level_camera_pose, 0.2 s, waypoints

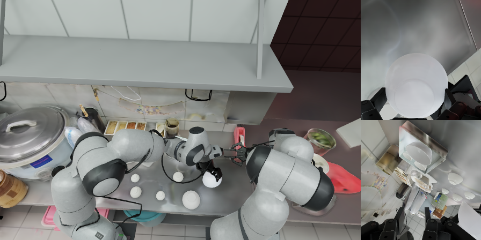R 288 924 541, -89 37 26, -3 51 -86, 35. L 188 973 413, 30 92 -25, 75 -39 -54, 88. Camera 1144, 1 76 65, 100 -2 0
R572731385411537526497551414035 L547743353530592475575461446088

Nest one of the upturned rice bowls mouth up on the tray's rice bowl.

R567733383408528528487545412035 L536738357541587472574450454072
